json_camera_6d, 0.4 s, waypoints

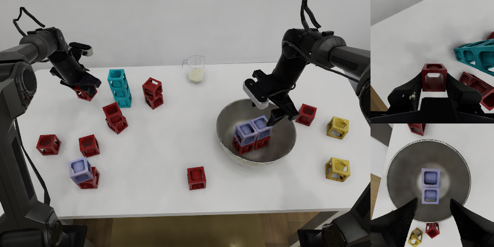R 210 -29 715, -15 63 77, -39 -75 54, 68. L -320 -107 851, 9 45 89, 93 27 -23, 44. Camera 695, -2 -59 -81
{"right": {"position": [0.210, -0.029, 0.715], "rotation": [-0.908, 0.221, -0.356, -0.392, -0.748, 0.536], "gripper": 0.068}, "left": {"position": [-0.320, -0.107, 0.851], "rotation": [0.345, -0.850, 0.397, 0.934, 0.270, -0.232], "gripper": 0.044}}

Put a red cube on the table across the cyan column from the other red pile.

{"right": {"position": [0.215, -0.025, 0.711], "rotation": [-0.906, 0.225, -0.358, -0.400, -0.731, 0.553], "gripper": 0.068}, "left": {"position": [-0.319, -0.112, 0.848], "rotation": [0.348, -0.850, 0.396, 0.934, 0.278, -0.224], "gripper": 0.020}}
